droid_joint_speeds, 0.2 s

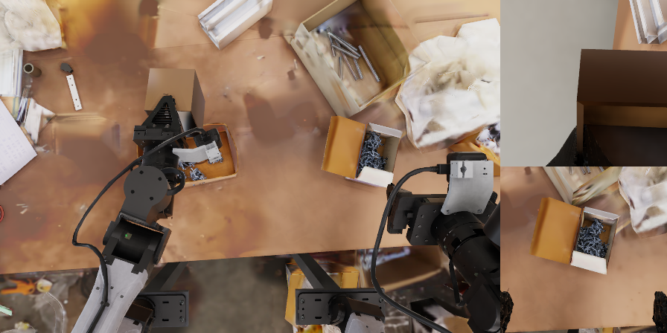R joints -14 77 99 -83 -7 -12, 279 -276 307, 48 1 -87, -1 -100 -1, 94. L joints -20 80 48 17 -16 82, 433 127 240, 97 -5 -25, -25 -6 -97, 2. Camera 298 2 857, 4 -3 -100, -1 -100 3

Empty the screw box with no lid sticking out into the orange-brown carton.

[0.00, 0.00, 0.00, 0.00, 0.00, 0.00, 0.00, 0.20, 0.16, 0.74, -1.14, 0.13, -0.15, 1.00]
